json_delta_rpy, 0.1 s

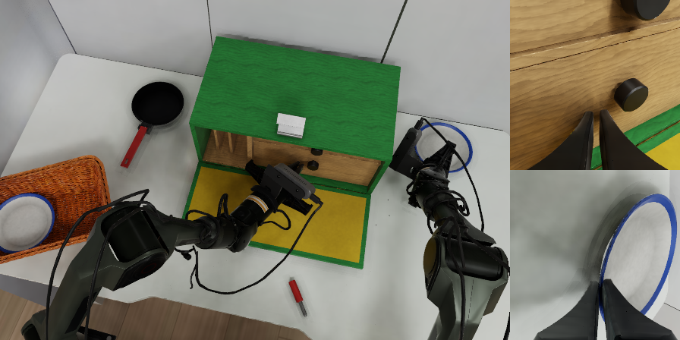R 544 -368 24, 63 -26 -73, 68 -28 68, 3. L 444 -55 100, 85 -45 -28, -48 -88 -1, 4. Camera 12 -48 990, 42 8 -91, 20 -98 0

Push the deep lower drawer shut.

{"right": {"grip": 0.00}}
